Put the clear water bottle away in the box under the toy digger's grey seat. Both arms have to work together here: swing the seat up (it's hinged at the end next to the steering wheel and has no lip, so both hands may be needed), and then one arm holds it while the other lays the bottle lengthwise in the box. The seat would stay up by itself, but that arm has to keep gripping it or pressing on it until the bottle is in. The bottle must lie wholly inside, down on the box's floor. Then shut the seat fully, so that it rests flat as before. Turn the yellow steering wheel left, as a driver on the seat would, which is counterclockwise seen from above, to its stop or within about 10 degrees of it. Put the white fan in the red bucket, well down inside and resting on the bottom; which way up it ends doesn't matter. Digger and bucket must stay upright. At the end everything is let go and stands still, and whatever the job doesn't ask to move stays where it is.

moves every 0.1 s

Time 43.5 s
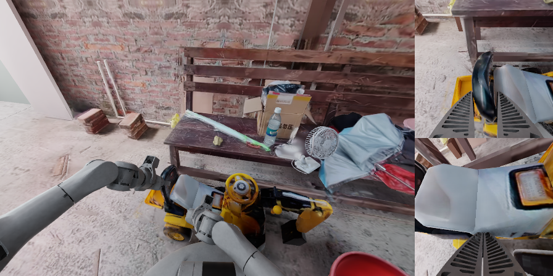C536 R484700363477579557589541480000e547605246 L449670385511582557598501479050e395571272 E500536

R507480506505503500500
R509479506505502500500
R510479506505502501500
R512480505506503501500
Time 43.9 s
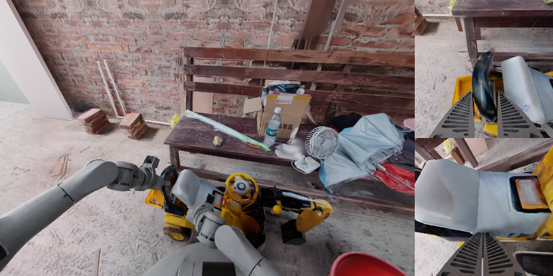C536 R485693363476576561588543480000e549606242 L449670385511582557598501479050e395571272 E500536

R513481505506503501500
R511488505504502500500
R508494506
R507497506
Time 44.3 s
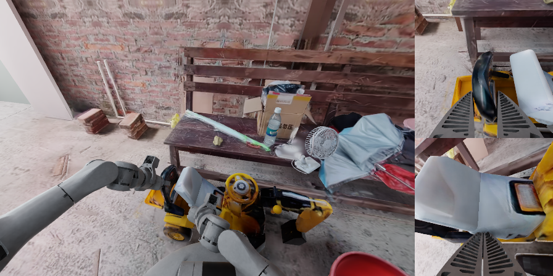C536 R487690363476573563587545481000e551606238 L449670385511582557598501479050e395571272 E500536

R507497506
R507497506
R507497506
R507497506
R506497506
R506496501
R506494495
R504495490
R502497487
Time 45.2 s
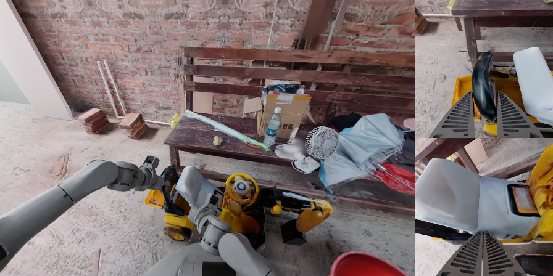C536 R488687362478572565587545480000e552607235 L449670385511582557598501479050e395571272 E500536

R499499483
R499499482
R499499482
R499499484
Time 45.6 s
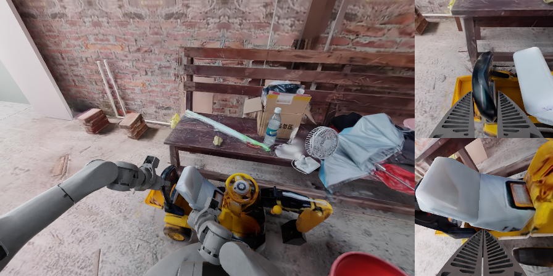C536 R488686356478572565587545480000e553607230 L449670385511582557598501479050e395571272 E500536

R500497485500498498500e499498485 L501500499500500500526
R501495485501497498500e501498484 L500500499500500500526
R500495484501497498500 L500500499500500500523
R501498488501497498500
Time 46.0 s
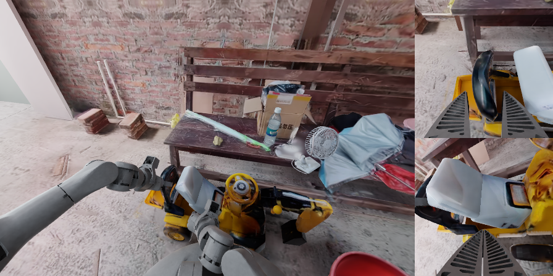C536 R488683352477571566588544483000e554606226 L448670385511582556598501479073e395571271 E500536

R500499490500497499540 L500500495501500500500
R501498492500497499540 L499501489503500499500
R501497492501497498540 L498501487504500499500
R501498492501497498540e499498491 L499503485
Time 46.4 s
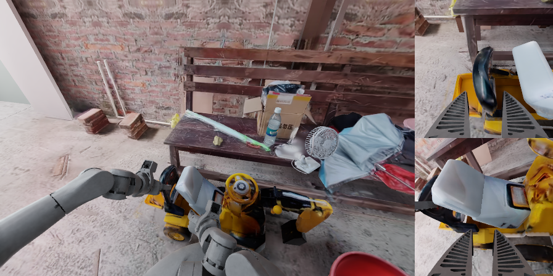C536 R489681351476571567590542487053e557606224 L448671381512580559598501479073e393570266 E500536

R500498492501497498540e498498491 L499502485503500499500
R500498492500498499534 L498501486504500499500
R501497494500498499519 L499504484503501499500
R503497494501498498508 L499503485503501499500
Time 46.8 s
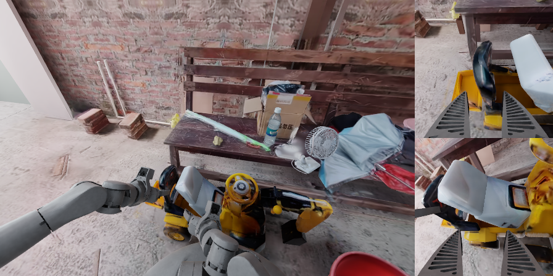C536 R489678349475570567590542490094e557606222 L446672375513577562598501479073e390569260 E500536

R504497494501497498500 L500503486503500499500
R503496493501496498500 L502504486503500499500
R502495492501496497500 L503504486504501499500
R502496492502497497500e503498492 L503504486504501498500
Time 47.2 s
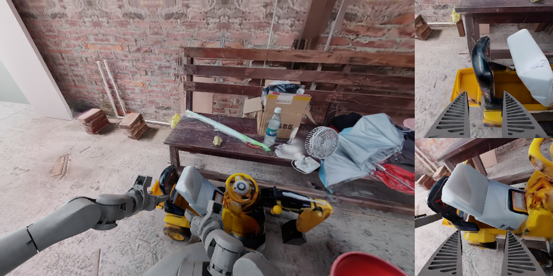C536 R491675348475569568592539495094e560606220 L446674370514574566598501478073e388568255 E500536

R501496492502496498500e503498492 L502505486504500498500
R501496492501496498500 L502505486504500499500
R504497496501498498500 L503503489
R504498495501498498500 L507504495502501499460
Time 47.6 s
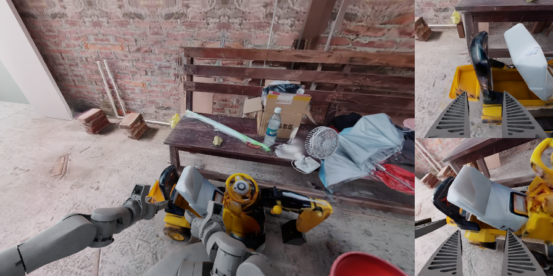C536 R491673347473567569593538499094e562606218 L447676365515571568597501478063e388568251 E500536

R504497494501497498500 L510505499504502499460
R503496494501496498500 L512508498504501498460
R503495494501496497500 L512509498503501498471
R504495494501497497500 L512508499503501498482
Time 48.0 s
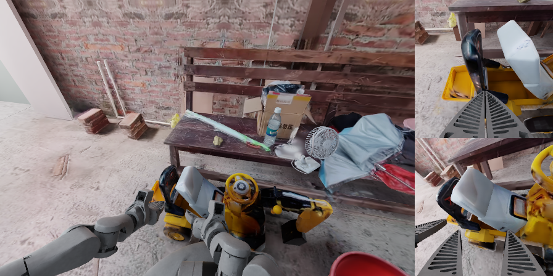C536 R492670345472567569593535504094e565605218 L451680363518568571597501475000e390572249 E500536

R504496494502497498500 L511507500504501498500
R503498494501497498500 L509506501503501498500
R502497494501497498500 L509507500503500499500
R502495494501497498500 L511506501504501499500
